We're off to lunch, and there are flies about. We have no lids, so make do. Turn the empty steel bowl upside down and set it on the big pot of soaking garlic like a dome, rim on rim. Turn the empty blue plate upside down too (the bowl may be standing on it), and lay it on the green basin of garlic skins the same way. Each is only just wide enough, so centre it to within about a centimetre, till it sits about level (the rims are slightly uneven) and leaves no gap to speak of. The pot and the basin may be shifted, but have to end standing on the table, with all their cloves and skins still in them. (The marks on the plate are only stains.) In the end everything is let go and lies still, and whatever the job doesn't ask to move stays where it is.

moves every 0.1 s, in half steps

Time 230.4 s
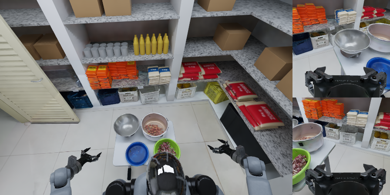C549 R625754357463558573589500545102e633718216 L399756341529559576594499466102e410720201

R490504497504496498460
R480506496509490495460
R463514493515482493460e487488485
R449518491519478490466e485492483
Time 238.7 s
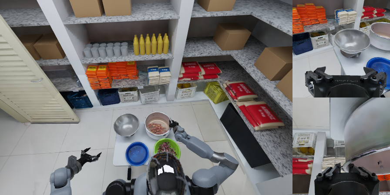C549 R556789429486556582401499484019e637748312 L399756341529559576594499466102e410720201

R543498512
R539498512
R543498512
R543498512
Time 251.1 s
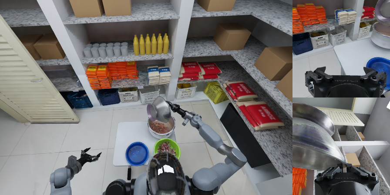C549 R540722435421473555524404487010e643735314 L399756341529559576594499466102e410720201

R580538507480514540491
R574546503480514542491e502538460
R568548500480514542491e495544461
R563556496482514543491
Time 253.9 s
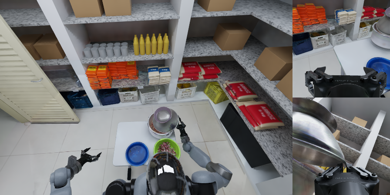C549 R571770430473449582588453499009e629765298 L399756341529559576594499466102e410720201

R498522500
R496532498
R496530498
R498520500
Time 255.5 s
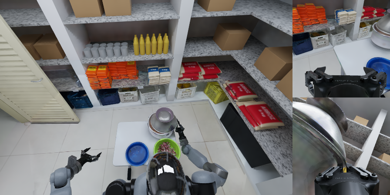C549 R569782428473450582588453500009e624768300 L399756341529559576594499466102e410720201

R504494504
R504494504
R504494502
R504496502
R502496502
R500496502
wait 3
R500498500500500500514
R500498500500500500512
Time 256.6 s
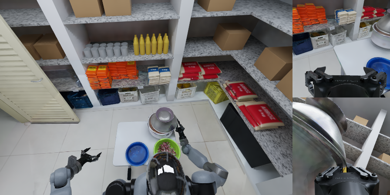C549 R570781429473449582588453500013e624768300 L399756341529559576594499466102e410720201

R500500500500500500509
R496502498
R496502498
R496502498
R496502498
R496502498
R496502498
R496502498
R496502500
R496502500
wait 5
R502510500498500500500 L508500505500504500491
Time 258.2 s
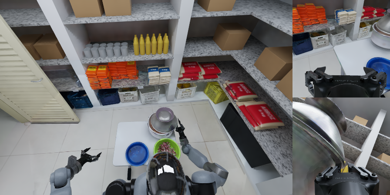C549 R570781429474449582588453499018e625768300 L399756341529559576594499466102e410720201

R506518501496502500500 L515500511500506500491
R514534501490506499500 L536502527502516498493e464458521
R524544504486508501500 L553502539502524496500e447448535
R530538505486508501500 L570506550500530496500
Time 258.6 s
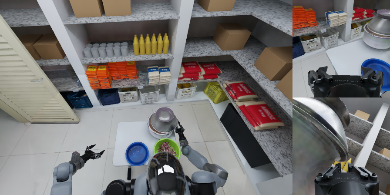C549 R571788428475455586588453501019e625768298 L408756348539557572588498453094e401714207

R532530505488508501500 L577504559502534496500
R536520505490508501500 L585502562505534494500
R538514505490508501500 L581500561505532494500e434476588
R548506506490510499500 L581500563504530496500e437472597
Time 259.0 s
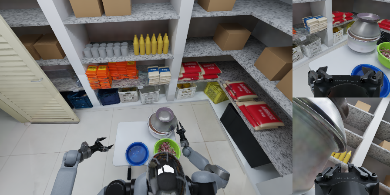C549 R575793429478462590588453501019e627766296 L425756360557553562575497434094e388711224

R554500507490510499500 L581504563502530498500
R550492501486500499500 L581502561502528496500
R545488492484492497500 L578500565502526496500
R546480484480486494500 L576500565502526496500
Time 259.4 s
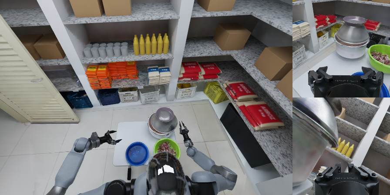C549 R582793427475473593587451510019e636758293 L443756373570551550559497420094e378706247

R540478480474480494500e575414467 L578500565502526496500
R532462479471476491500e577396467 L576502565502524496500
R528448480469474491500 L576502565502524498500
R516434483470472493500 L576502565502524498500
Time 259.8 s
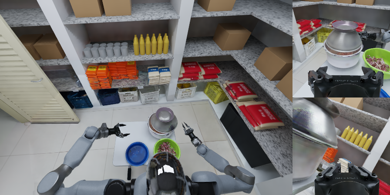C549 R586789422456497590579452538019e650739288 L460755386580548537543498410094e375702273

R507430487470472493500 L578500565502522498500
R491424489470472495500 L576504567502522498500
R487418493472472495500 L576502565502522496500
R476414498472470495540 L574502567502520496500
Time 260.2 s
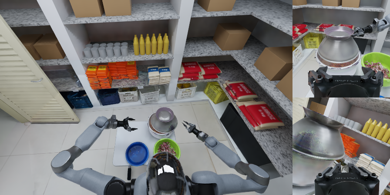C549 R582778417437520575566462565023e656722287 L477755398586545524527498404094e380698299

R474412502472470497540 L574502569502520498500
R465410507476470500540e496510520 L576500569502520498500
R465414509476470500540e487534537 L576500571502520498500
R463420513476470502533 L576500571502520498500
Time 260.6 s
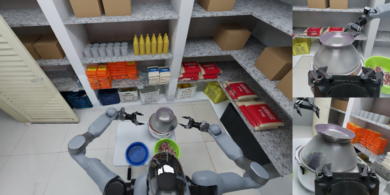C549 R574767415423535554548476584071e655722290 L492755409589544511513499401094e391698320

R464422517476470502520 L576500571504520496500
R470440519480474502507 L567502564504518496500e596500593
R476452520484476505500 L557504557502516498500e595498579
R487476515486480503500 L538506544502512500500
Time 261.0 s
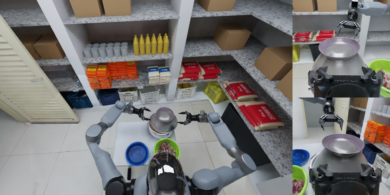C549 R565758415413542526526493596091e648730308 L509755420591542497496501400094e411699340

R492482517490486503500 L527504535502508498500
R499488514494492501500 L512508521502506500500
R501490512496496502500 L511502513502504500500
R505490509 L503500506
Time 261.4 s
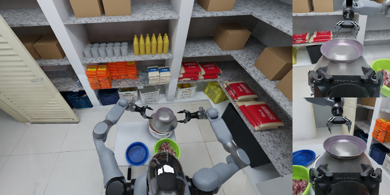C549 R563757416412543518519498598091e644731315 L512756423591542493492502400094e419701345

R505490507 Le508492505
R506490505 Le508490503
R506490505
R506490505
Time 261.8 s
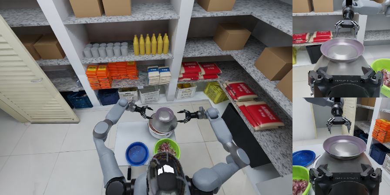C549 R564757416411543518519498598091e644731315 L512756423591541493492502400094e419700345

R504492504
R504496504
hold
hold
